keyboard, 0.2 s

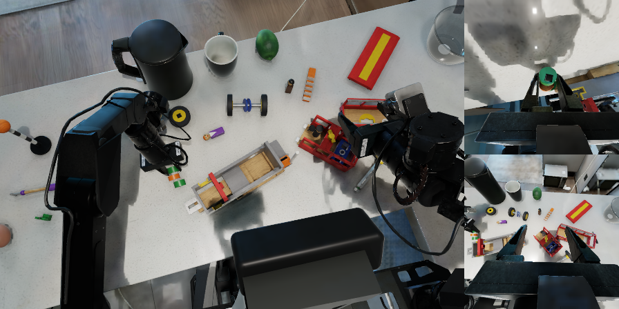R 237 527 220, -22 56 80, 97 1 26, 71. L -153 792 174, 25 93 -28, 95 -18 26, 30. Camera 816, 0 96 27, 100 0 0

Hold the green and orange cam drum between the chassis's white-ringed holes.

R> x1 L> f1 x30
